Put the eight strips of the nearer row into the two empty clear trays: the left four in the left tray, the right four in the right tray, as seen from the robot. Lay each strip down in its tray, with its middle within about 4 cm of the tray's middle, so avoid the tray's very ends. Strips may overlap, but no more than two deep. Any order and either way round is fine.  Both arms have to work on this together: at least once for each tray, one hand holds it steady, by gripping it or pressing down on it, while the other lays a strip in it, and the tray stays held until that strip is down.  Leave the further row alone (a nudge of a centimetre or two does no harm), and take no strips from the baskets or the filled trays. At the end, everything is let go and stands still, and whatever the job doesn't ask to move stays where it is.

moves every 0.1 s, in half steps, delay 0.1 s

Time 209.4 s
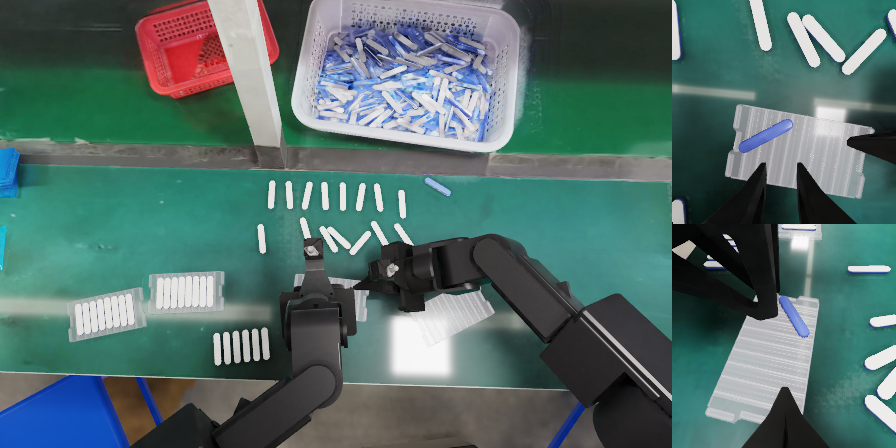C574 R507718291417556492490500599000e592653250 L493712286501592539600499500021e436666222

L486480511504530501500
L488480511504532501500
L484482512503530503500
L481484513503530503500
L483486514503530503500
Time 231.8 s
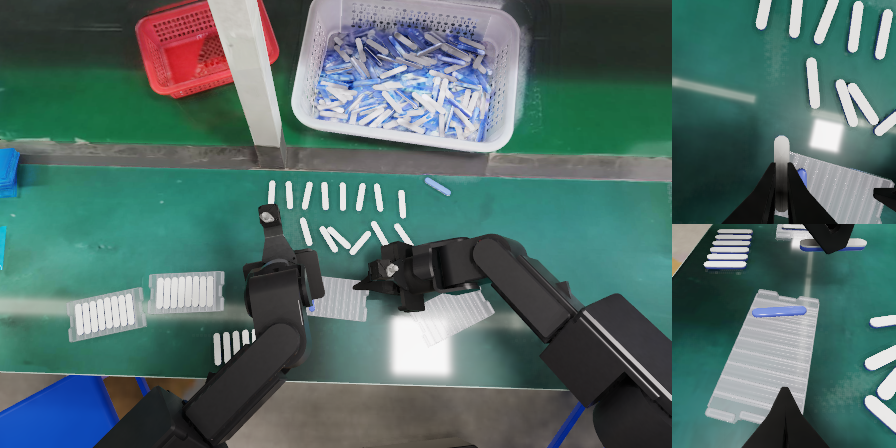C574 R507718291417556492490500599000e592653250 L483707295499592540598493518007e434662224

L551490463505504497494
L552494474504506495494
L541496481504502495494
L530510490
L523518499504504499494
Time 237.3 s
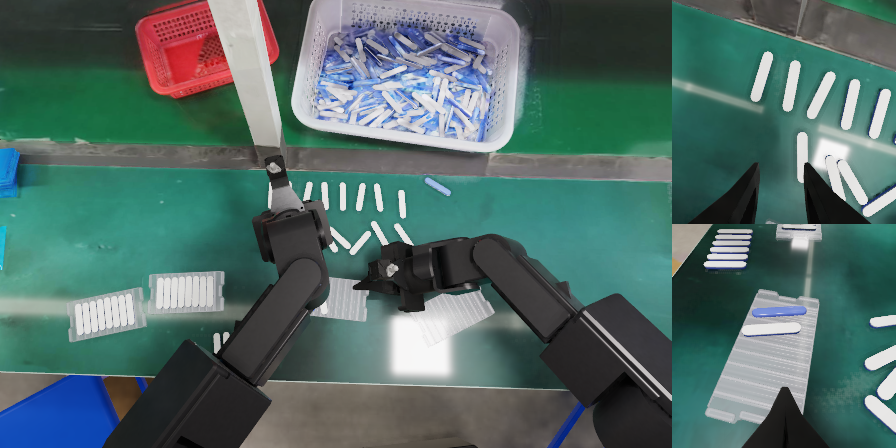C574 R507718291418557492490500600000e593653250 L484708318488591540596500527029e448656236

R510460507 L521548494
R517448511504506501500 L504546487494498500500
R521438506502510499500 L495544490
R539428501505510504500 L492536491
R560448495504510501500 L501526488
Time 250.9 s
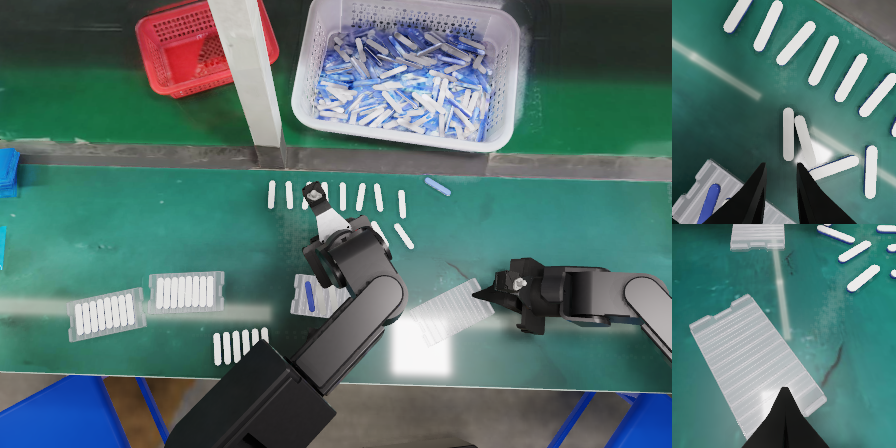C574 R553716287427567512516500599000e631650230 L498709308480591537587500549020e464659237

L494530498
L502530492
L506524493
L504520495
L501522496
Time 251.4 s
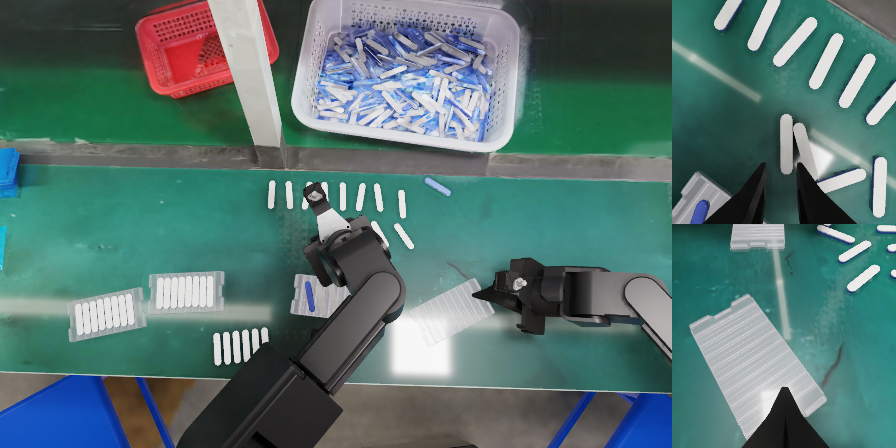C574 R553716287427567512516500599000e631650230 L497714309479591536586500550020e466661236

L504522495
L504518495
L504512495
L501508496
L501506496
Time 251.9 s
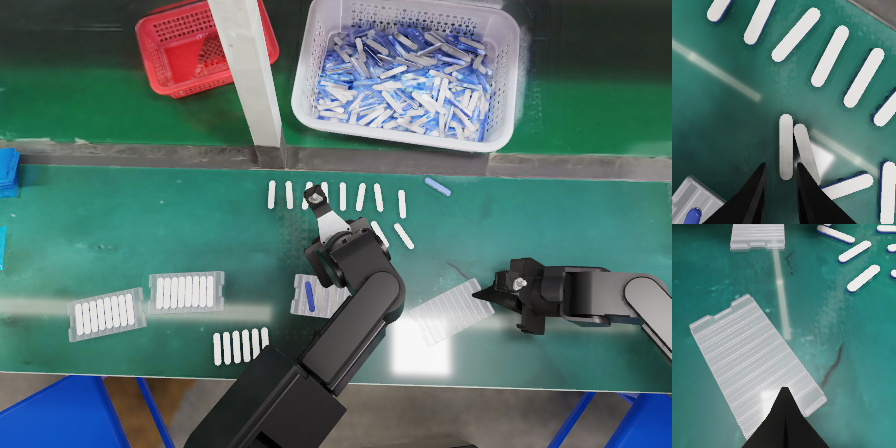C574 R553716287427567512516500599000e631650230 L497716309479591536586501550020e467662236

L501506496
L501506496
L501506496
L501506496
L503504497
L503502497
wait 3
L501506498
L501512498
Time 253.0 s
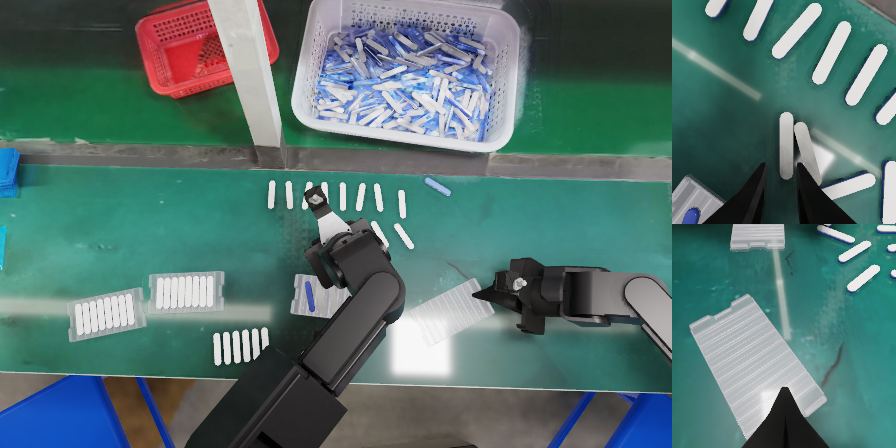C574 R553716287427567512516500599000e631650230 L497717308479591535586501550020e467663235

L501516496
L501516496500498500500
L501514498
L501514498
L501508498
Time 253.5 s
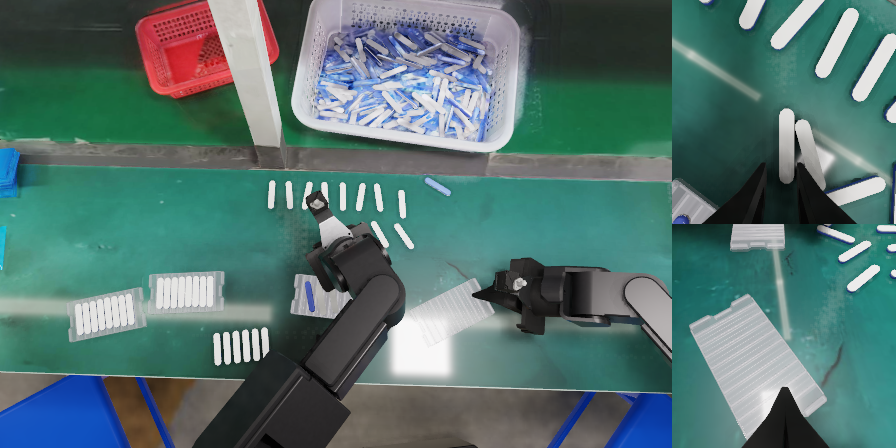C574 R553716287427567512516500599000e631650230 L498720308479591536586500551020e468664234

L498504499
L498504499
L498504499
L499504498
L499504498
L499504498
L499504498
L499504498
L499504498
L499504498
L498504499
L499504498
L499504498498498499488
L498504499498498499488
L496502499499500502495
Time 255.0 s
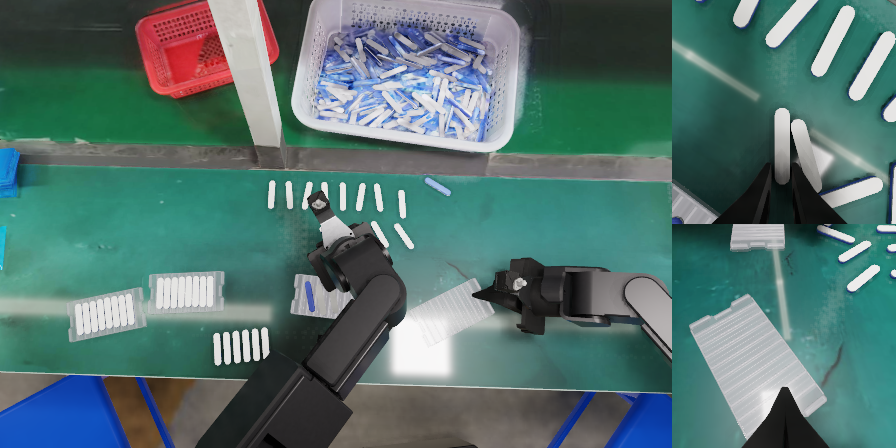C574 R553716287427567512516500599000e631650230 L499720308479591535586500551008e469664234

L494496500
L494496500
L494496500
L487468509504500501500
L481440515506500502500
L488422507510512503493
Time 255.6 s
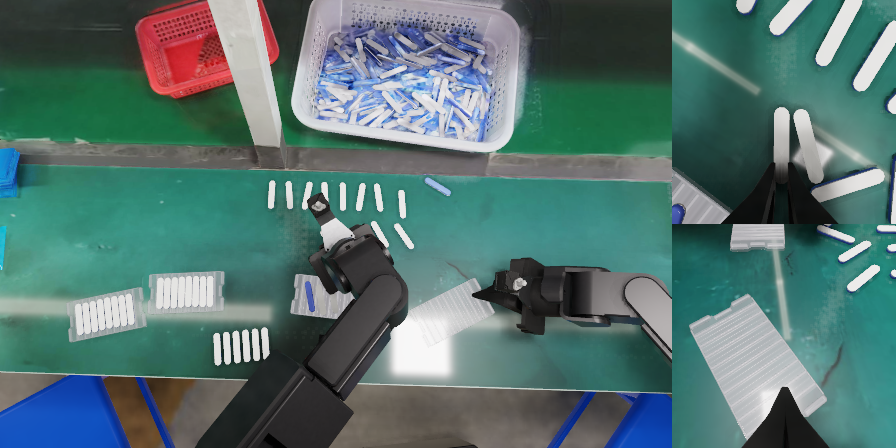C574 R553716287427567512516500599000e631650230 L500720305480593532586500552008e466663234

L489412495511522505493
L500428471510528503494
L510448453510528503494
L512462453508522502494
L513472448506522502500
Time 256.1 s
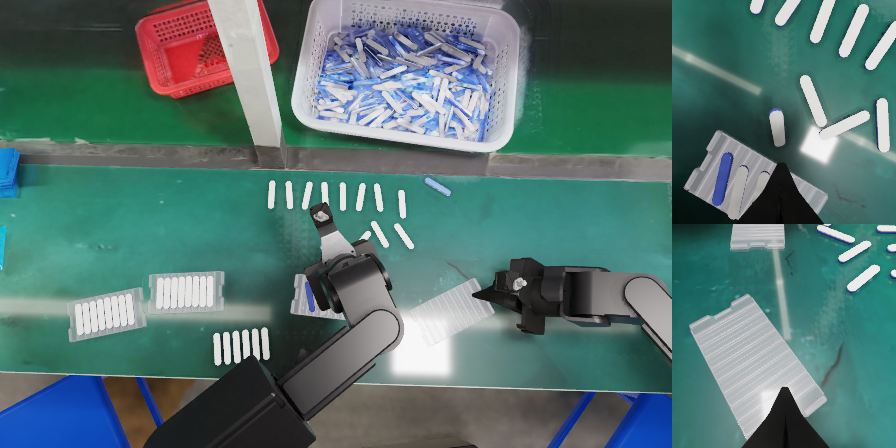C574 R553716287427567512516500599000e631650230 L500708296485592536593500538000e455660235

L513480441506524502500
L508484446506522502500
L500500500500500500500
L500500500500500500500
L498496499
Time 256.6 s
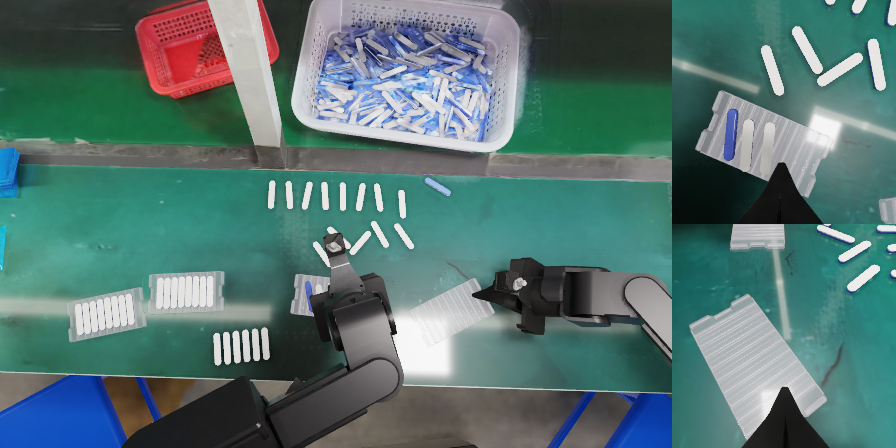C574 R553716287427567512516500599000e631650230 L501708289487592537595501531000e450660233

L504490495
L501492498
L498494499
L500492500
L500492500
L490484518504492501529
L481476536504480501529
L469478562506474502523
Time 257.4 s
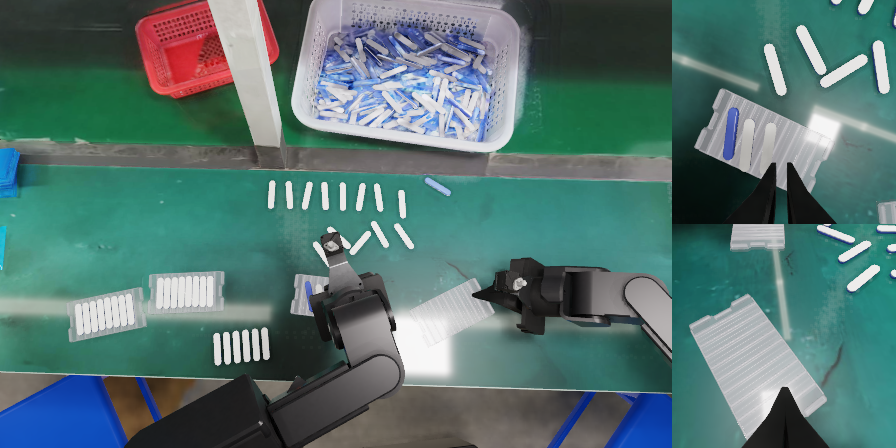C574 R553716287427567512516500599000e631650230 L500709288485593535594502535025e452660234

L469472583508476502500
L471480571504480499500
L470492560504476501500
L472500552504474501500
L487498536502482501500
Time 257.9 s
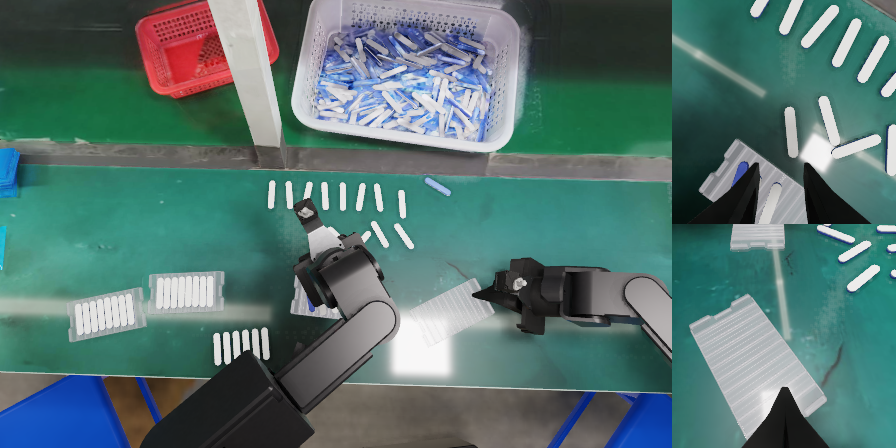C574 R553716287427567512516500599000e631650230 L494708302477591534585501553029e457660236

L496506520502492499500
L498512514
L502518507
L507524498
L504516501
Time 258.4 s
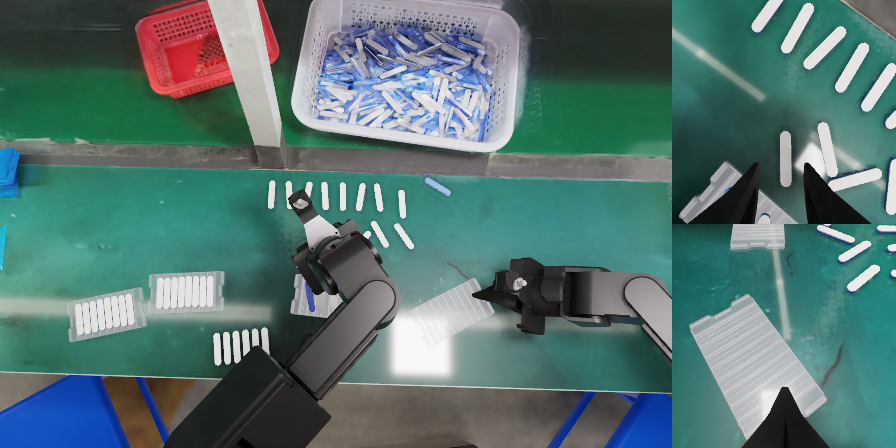C574 R553716287427567512516500599000e631650230 L493713305476591534583501556029e462662235

L503508505e513516491
L503506505e514516489
L504512501
L503510503
L498502506
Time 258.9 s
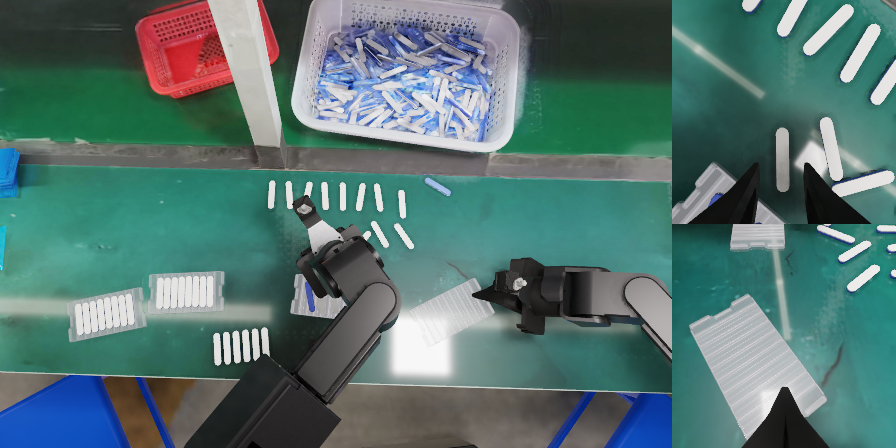C574 R553716287427567512516500599000e631650230 L494716305477591534583500556029e465665233

L500496506
L500492506
L503492505
L502490507
L500492506
L500490506
L500492506
L500490506
L500492506
L500490506
L501492504
L501490504
L503490505
L502490507
L502490507
L502490507
L502490507
L500490506
L500490506
L500490506
L500490506
L500490506
L500490506
L501492504
L501494504
L501498502
L501502502
L503504503
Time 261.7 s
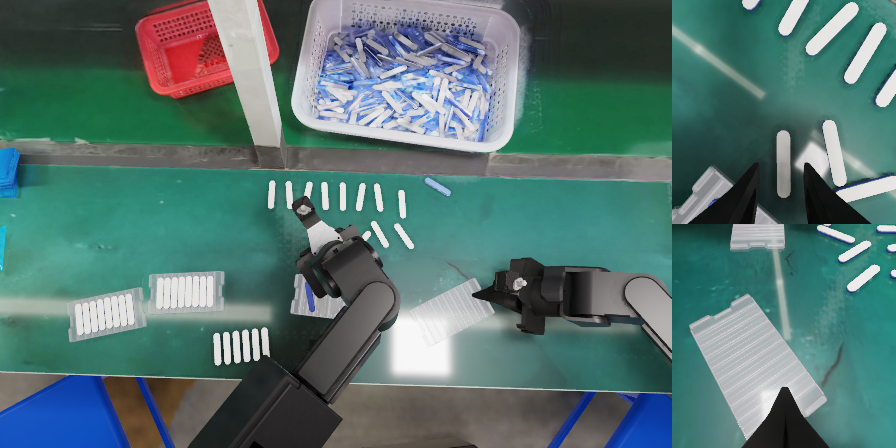C574 R553716287427567512516500599000e631650230 L494717305476591535583500556029e466666233

L504508501
L504514499
L501518496496498501500
L500520494
L502518494
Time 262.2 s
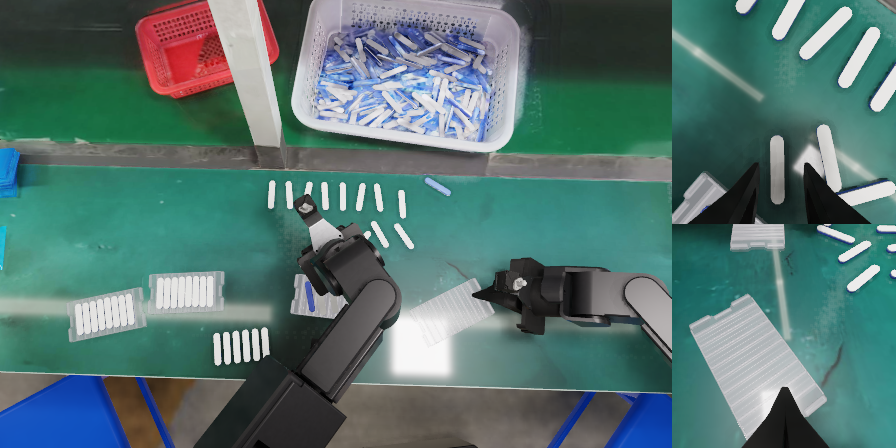C574 R553716287427567512516500599000e631650230 L494718306476591535583500556029e467666232

L499514496
L502512494
L502510494
L501506496
L501506496
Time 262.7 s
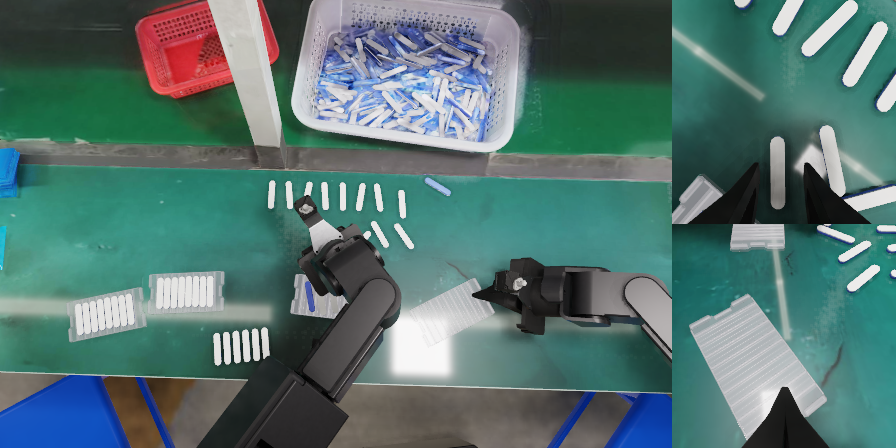C574 R553716287427567512516500599000e631650230 L494719306476591534583501556029e467667232

L501506496
L501506496
L501506496
L501506496
L501504496
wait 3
L500504500
L500506500
L501510498
L501510498
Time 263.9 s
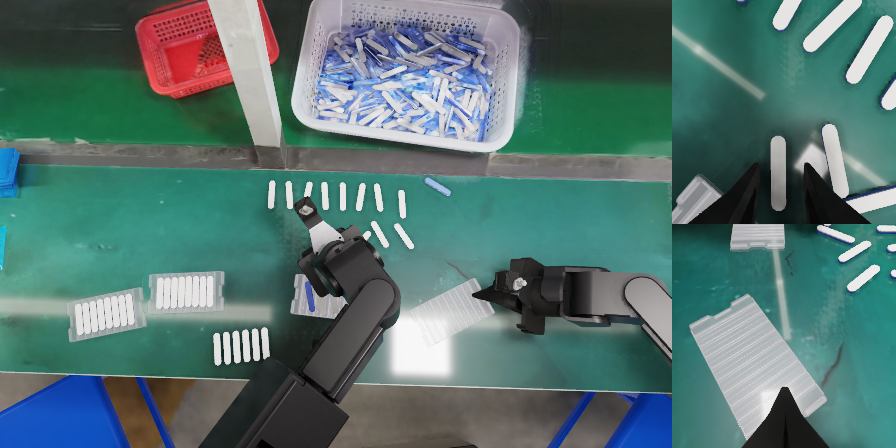C574 R553716287427567512516500599000e631650230 L494720306476591534583501556029e468667232

L501510498
L500500500
L500500500500500500500
hold
hold
L500500500500500500478
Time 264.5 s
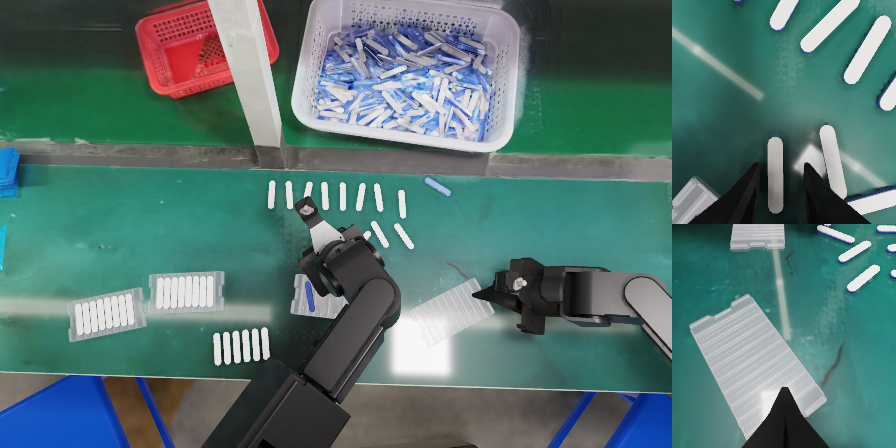C574 R553716287427567512516500599000e631650230 L495720306476591535583500556029e468667232

L500500500500500500478
L500500500500500500489
hold
hold
hold
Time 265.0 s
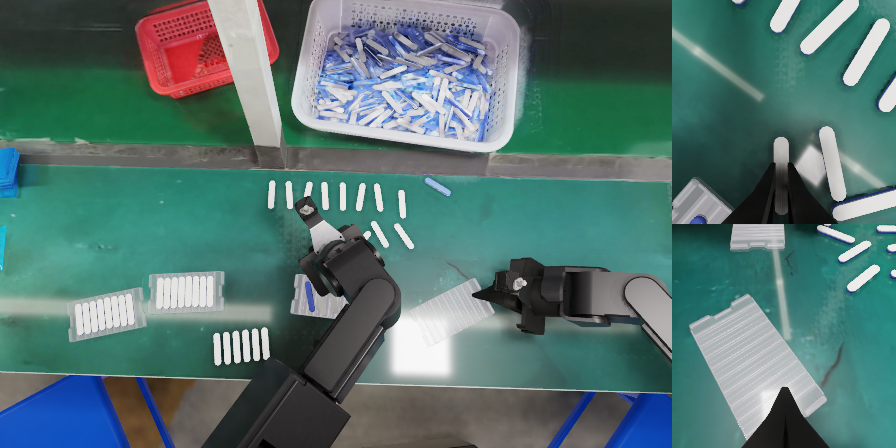C574 R553716287427567512516500599000e631650230 L494720306476590535583500556008e466666232

L492474506502500501500
L484446512
L493424496505518504500
L492410483510534507500
L505434462511538505500
L522460446508534502500
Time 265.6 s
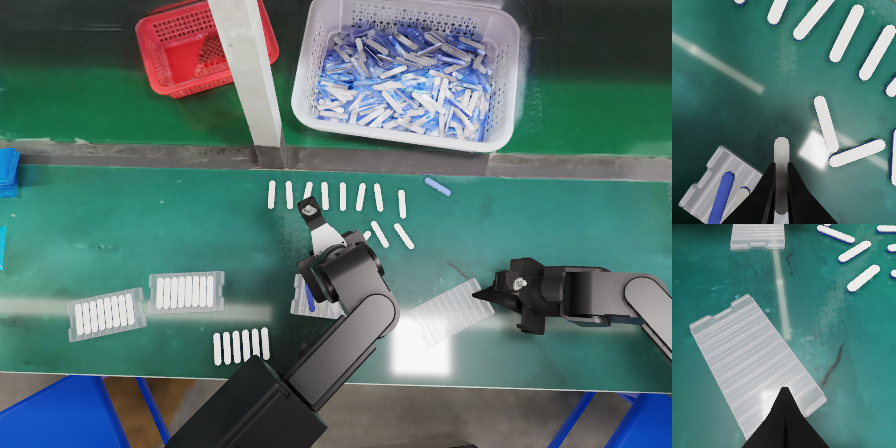C574 R553716287427567512516500599000e631650230 L496710300482592535590501544008e458664233

L532474441504532501500
L525490443504536501500
L513506448503538503500
L501512461501524502500
L497518482502510501500
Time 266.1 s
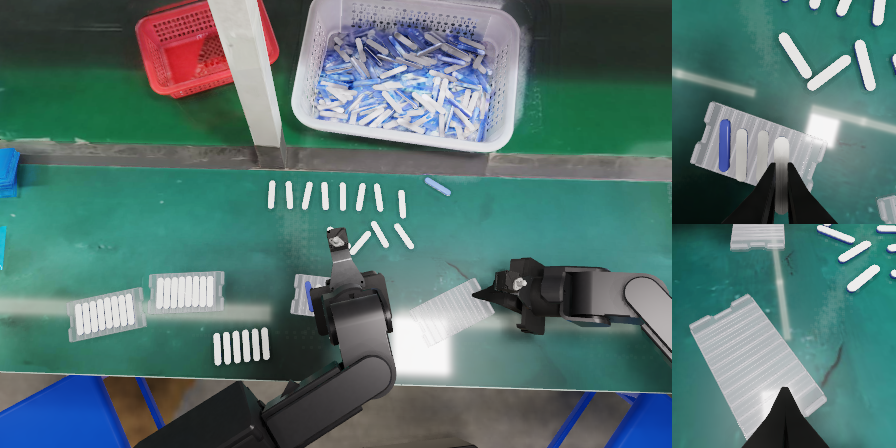C574 R553716287427567512516500599000e631650230 L503709287493592539598500519008e449665230

L498522499
L497532495e502506494
L494526498e502502499
L490514505
L493516504
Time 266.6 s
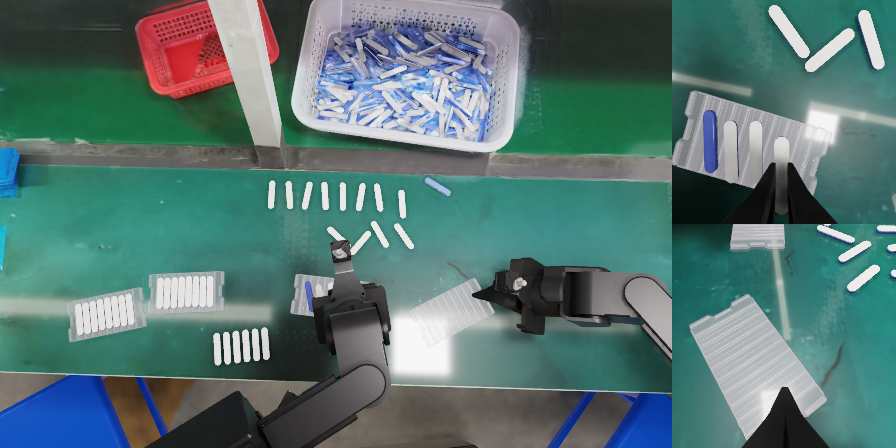C574 R553716287427567512516500599000e631650230 L503713287494592540599499517008e449667227

L496518501
L498520499
L502516501
L499510502
L500504500
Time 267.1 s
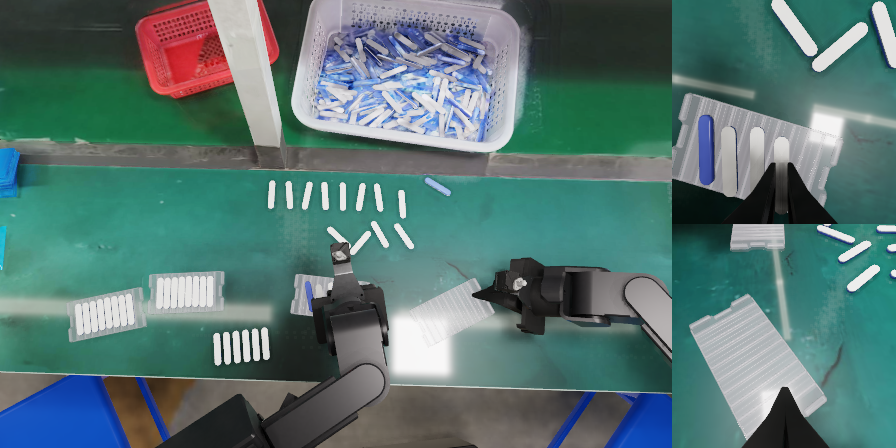C574 R553716287427567512516500599000e631650230 L503717287493591540599500517008e449669226

hold
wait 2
L499500502500500500509
L499500502500500500509
L499500502500500500507
hold
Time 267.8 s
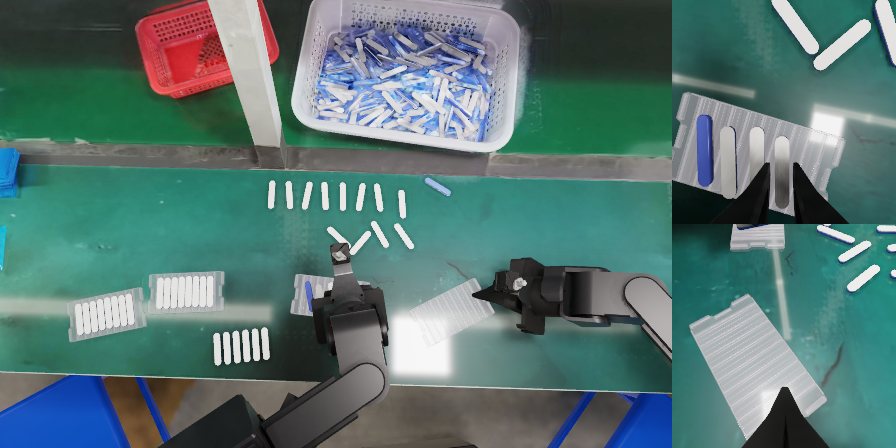C574 R553716287427567512516500599000e631650230 L503718287493591540599501517016e449669226

hold
hold
L496472507502498501500
L490446512504498501500
L496438522508518502514
L502442530510538503514
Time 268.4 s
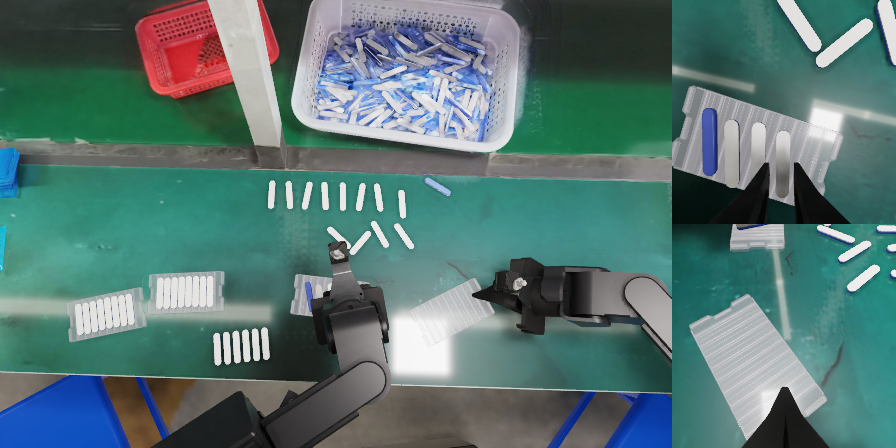C574 R553716287427567512516500599000e631650230 L505712288496592540599499513022e448666228

L489468530503540503508
L489478536501538504500
L495476551503536503500
L494480563503534503500
L484490568503530505500
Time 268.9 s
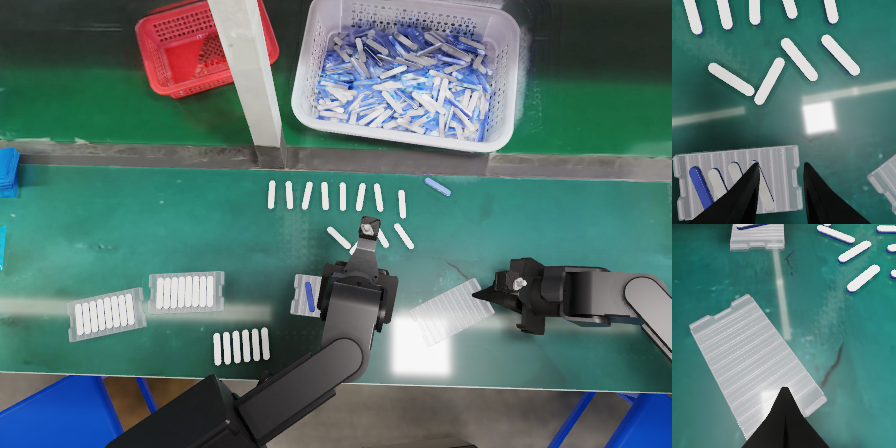C574 R553716287427567512516500599000e631650230 L510707295513592538596498472029e444658232

L480494569503530505500
L484498562501532504500
L485502556501532504500
L485508544500532506500
L491510531500532506500
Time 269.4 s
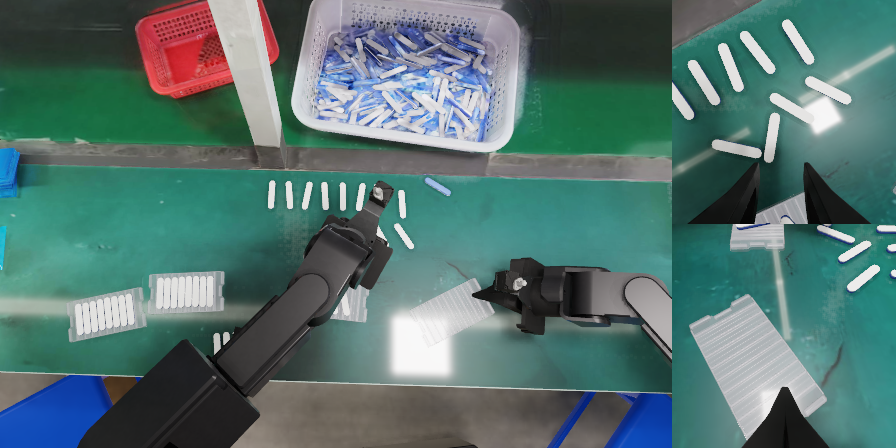C574 R553716287427567512516500599000e631650230 L510707308524591533582499442029e444651237

L495524515501518504500
L490530512
L495534503
L500528500
L501526496
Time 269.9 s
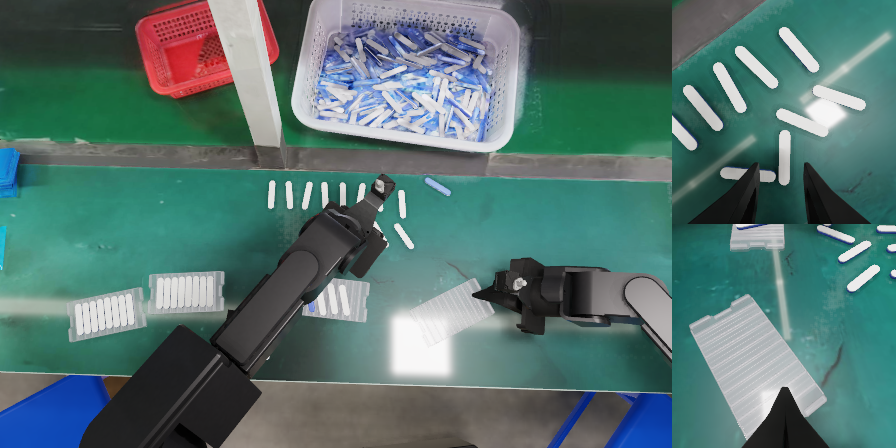C574 R553716287427567512516500599000e631650230 L510711311527591532577499437029e446648239

L497526495
L495526496
L497524497
L499526496
L499520496
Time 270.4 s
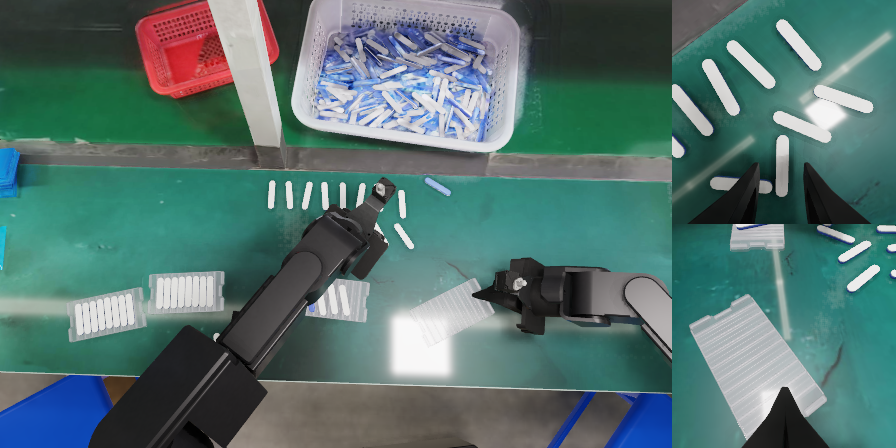C574 R553716287427567512516500599000e631650230 L511715311527591531577499437029e448649239

L497514497
L494510498
L494508498
L497506497
L497508497
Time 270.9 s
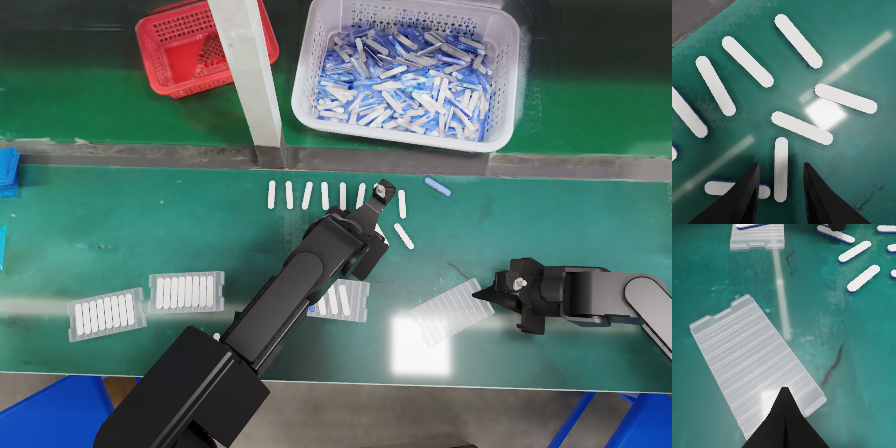C574 R553716287427567512516500599000e631650230 L511716311527591531578499437029e449650239

L497506497
L497506497
L497506497
L497508497
L497506497
L499504498
L499504498
L499504498
L499504498
L499504498
hold
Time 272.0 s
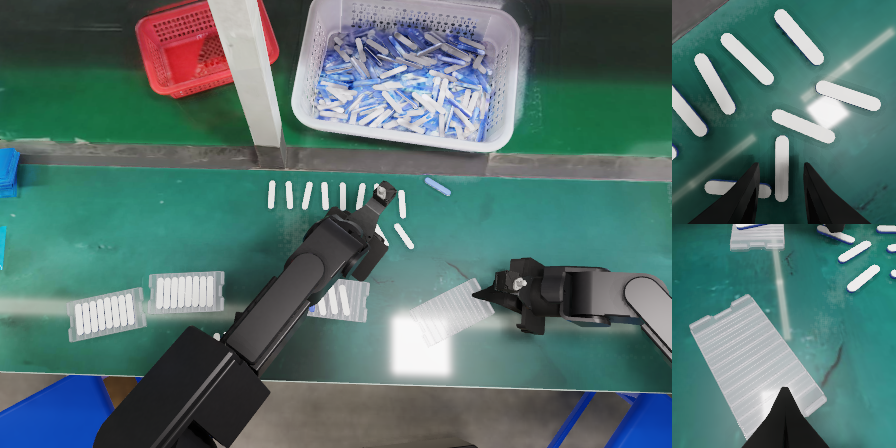C574 R553716287427567512516500599000e631650230 L510717311525592531577500436029e449650239

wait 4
L500504500
L498510499
L499514498499502502500
L496518499
L499516502
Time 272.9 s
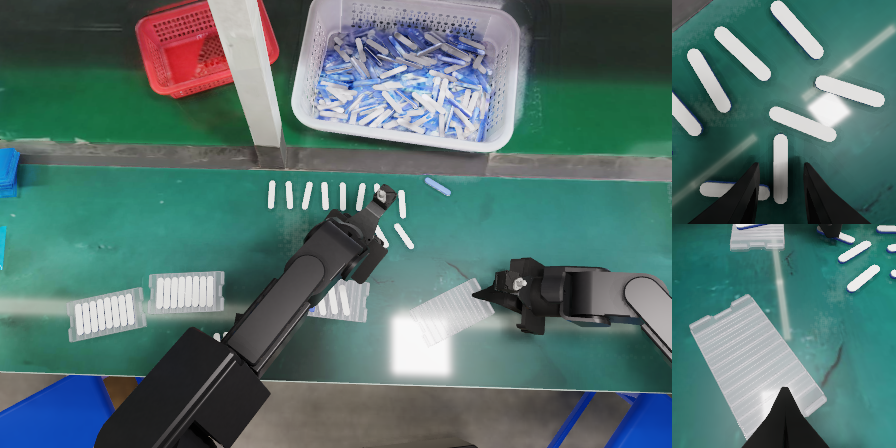C574 R553716287427567512516500599000e631650230 L510719310525592531576501435029e449650239

L499514502
L500510500
L498506499
hold
hold
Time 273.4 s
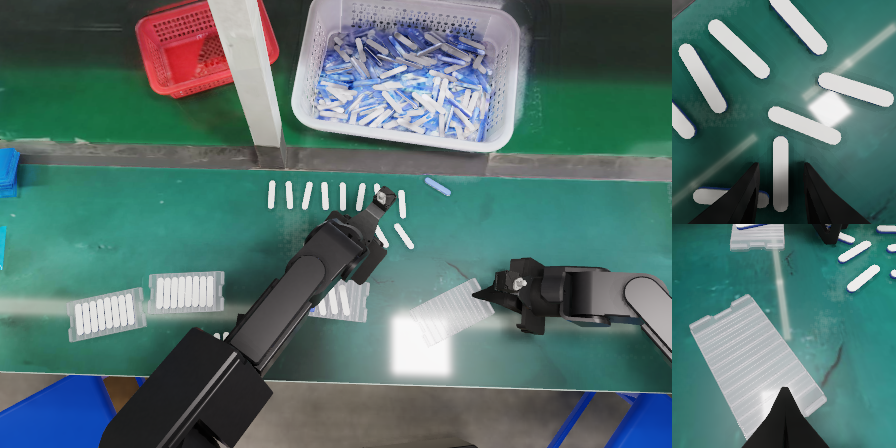C574 R553716287427567512516500599000e631650230 L510720310525592531576501435029e450651239

L500502500498500499478
L500502500498500499478
L497502503500498500490
L495502503
L495502503
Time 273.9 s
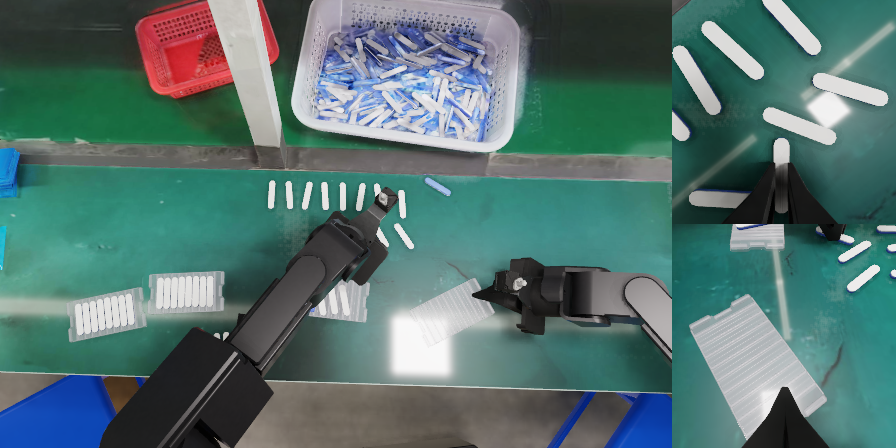C574 R553716287427567512516500599000e631650230 L511720310526592530575501434008e450651239

L495502503
R498508501 L489474507
R494516505499498498500 L482446511503498503500
R494522505 L495434503504492501500
R494524505 L506430495505486497500
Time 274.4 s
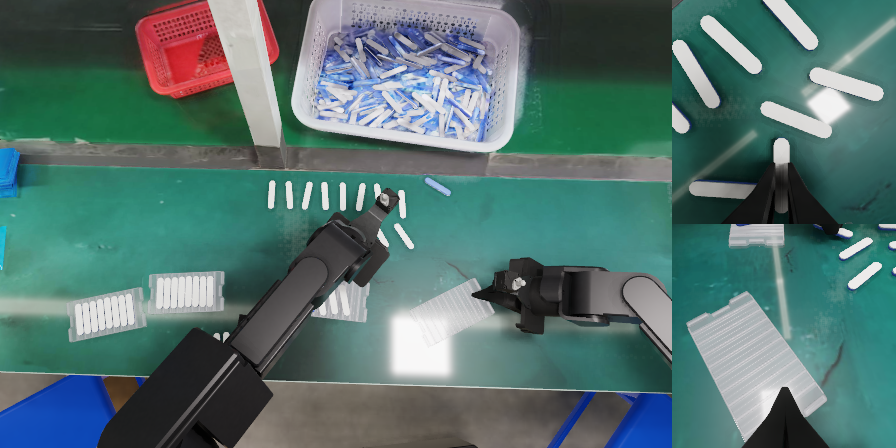C574 R553718288427567511515500599000e630650230 L510717309522593530578502437008e449651239

R499520502 L532442476504486495500
R502518501 L550454458504488495500
R501516498 L542468462504494495500
R501514498 L548482452500496494500
R501514498 L546482451501490496500
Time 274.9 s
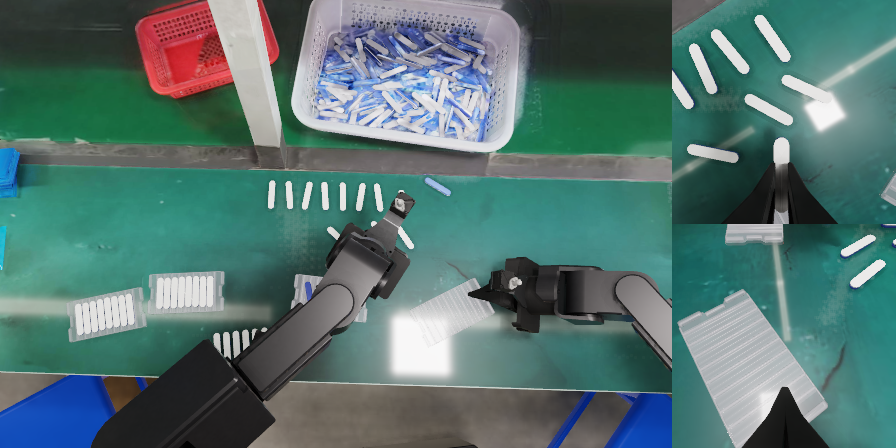C574 R553719288426566511515500599000e629651231 L515709302517592535585504448008e448653237

R500512500 L558482444502492494500
R500512500 L572484440500496494500
R502512499 L571488437499494496500
R502512499 L566492440501494496500
R502512499 L564496438499494496500
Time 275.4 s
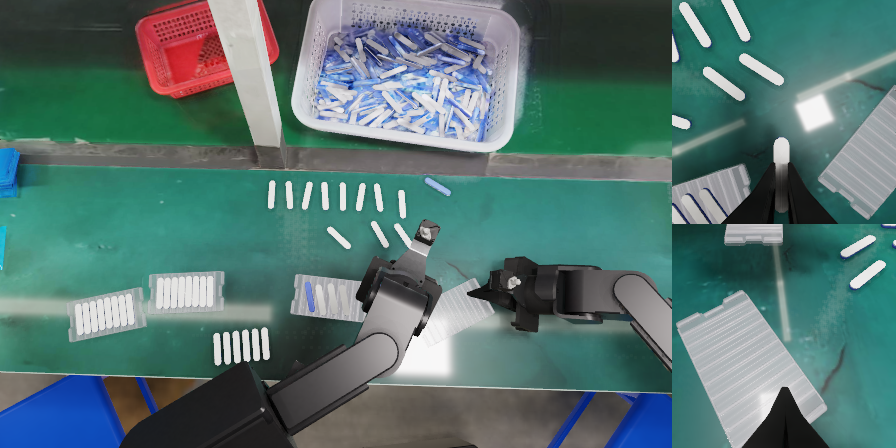C574 R552719288426566511515500599000e629651231 L527707290514592538591503459008e454658236

R502510499 L562500439499492498500
R502512499 L549498454499494498500
R502510499 L540502464499494496500
R502510499 L524504476501486498500
R502510499 L520520481499492498500e523506499
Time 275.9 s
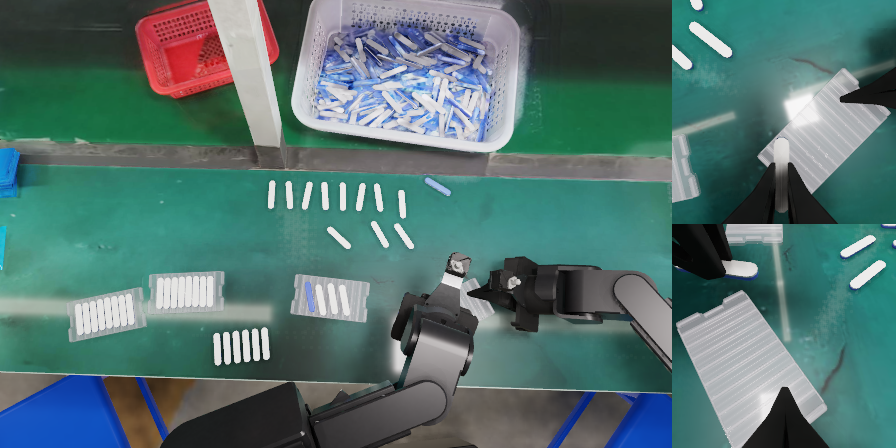C574 R552719288426566511515500599000e629651231 L535708280510591539595502470008e462663234

R502510499 L522528488e517504499
R502512499 L507528498
R503512497 L499528504
R502510499 L502524499
R502510499 L503520497
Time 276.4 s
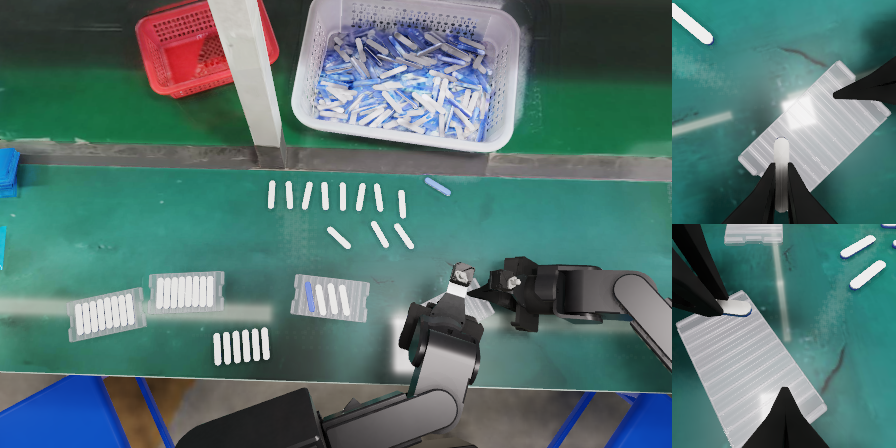C574 R552719288426566511515500599000e629651231 L538714279512591540595502469008e464665233

R502510499 L502518499
R502510499 L502518499
R502510499 L504518499
R502510499 L504512501
R502510499 L502506501
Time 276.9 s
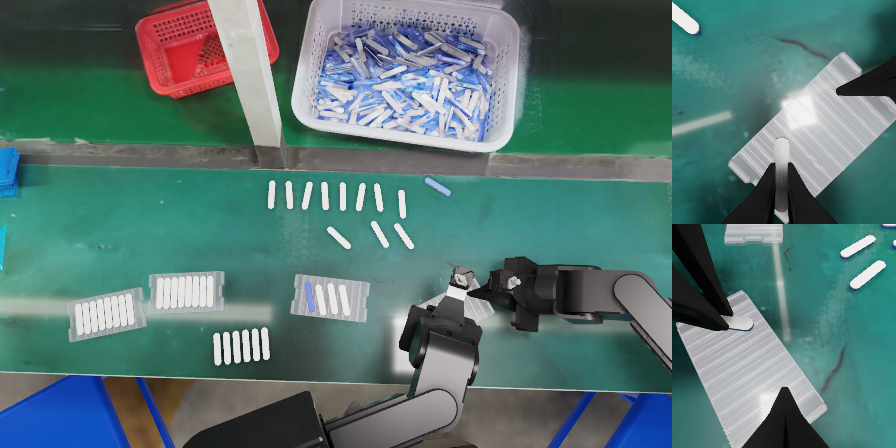C574 R552719288426566511515500599000e629651231 L539717279511591540595502469008e465666232

R502510499
R502510499
R502508499
R502510499
R502508499
R502508499
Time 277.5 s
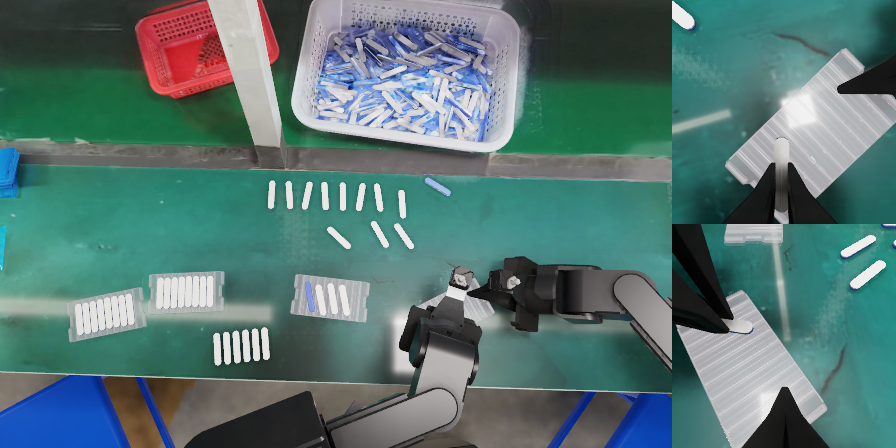C574 R552719288426566511515500599000e628651231 L539718279511591539595501469008e466667232

R502508499
R502508499
R502508499 L500500500500500500509
R502510499 L500500500500500500509
R502508499 L500500500500500500506
R502508499
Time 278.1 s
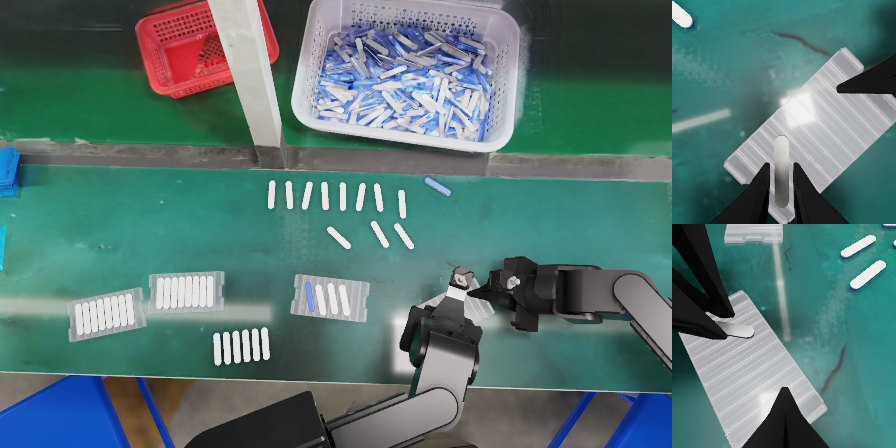C574 R552719288426566511515500599000e628651231 L539718279511592539595501469016e466666232

R502510499
R502508499
R502508499 L498474506
R502508499 L497446512502500501500
R502508499 L492446512509506497513
R502508499 L488452513514510494513
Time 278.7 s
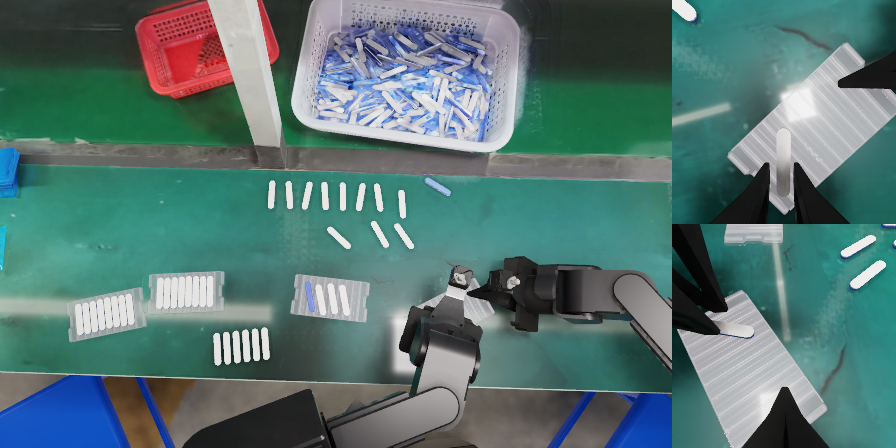C574 R552719288426566511515500599000e628651231 L540712279512591538595501468021e463665233

R502508499 L456478500509508497507
R502508499 L430486502509506498500
R502508499 L416486500509506498500
R502508499 L418486495507506496500
R502508499 L440490493505504497500
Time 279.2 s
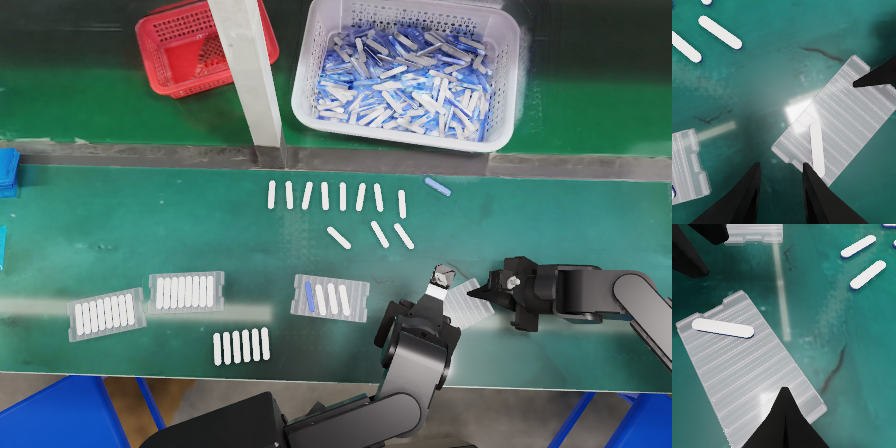C574 R552719288426566511515500599000e628651231 L527708279518588544592501461028e450663231

R502508499 L438494490503502497500
R502508499 L434490491506506495500
R502508499 L422492489505504497500
R506490502 L412496493504500499500
R509470505501500498500 L422492489505504497500
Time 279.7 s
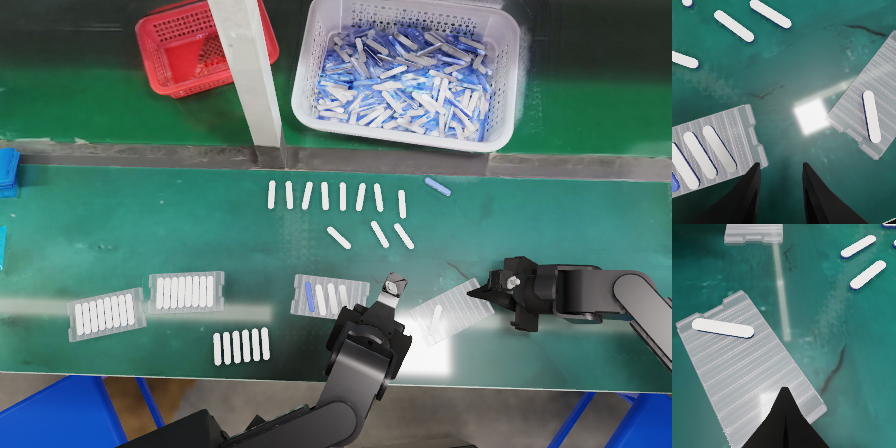C574 R552719288427567511515500599000e629651231 L512708278521586546591500458028e434662224

R511454505 L420492489505504497500
R504450507502506499529 L411494490504502499500
R494452513502512494529 L414492489505504497500
R479456506499510496522 L417492490505504497500
R464458510499510498505 L413494491504502499500
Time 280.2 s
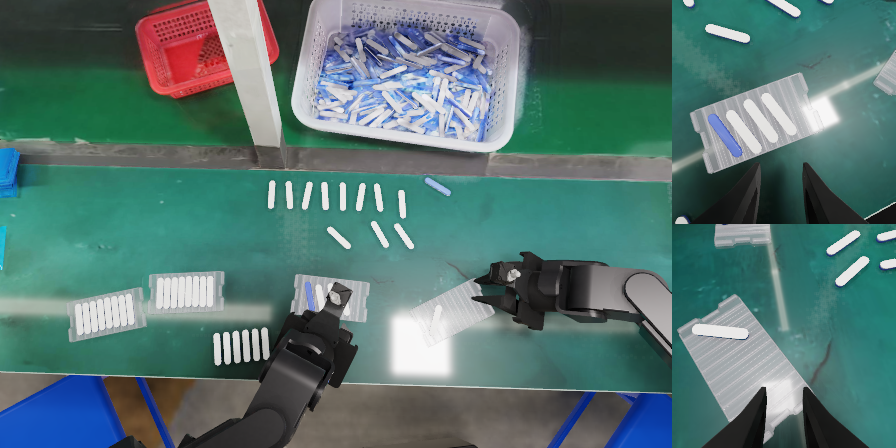C574 R552714289433573514522502598028e630649231 L495707276526584548588499453028e418657214

R457460519499512496500 L415494492506504500500
R453460519501510498500 L422494489506502500500
R429458523501510498500 L422496489504502499500
R423464527499512496500 L426494489505506497500
R427464522500508500500 L431494492
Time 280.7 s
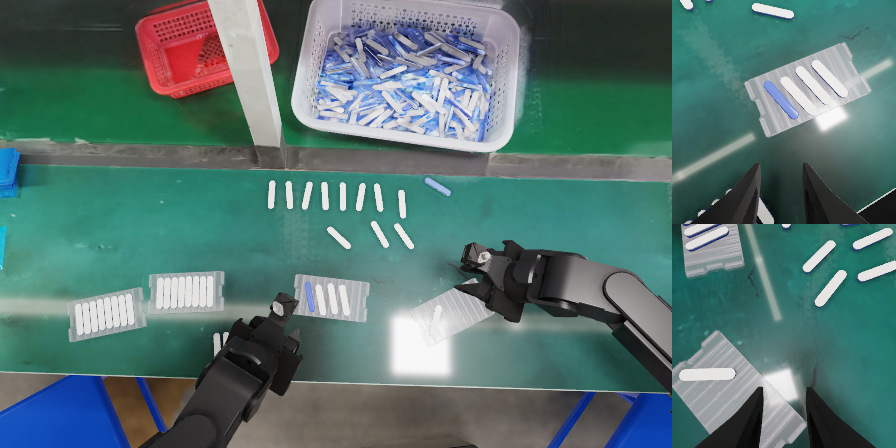C574 R544710295443580520536502593029e625651234 L479707274533580550585498447028e405651204

R427468522500508500500 L435498495503498503500
R431476528499512498500 L451498496504502499500
R426474530499510498500 L447502497504502501500
R423478529497510497500 L446502499504500501500
R430484533497514495500 L456502500504500501500
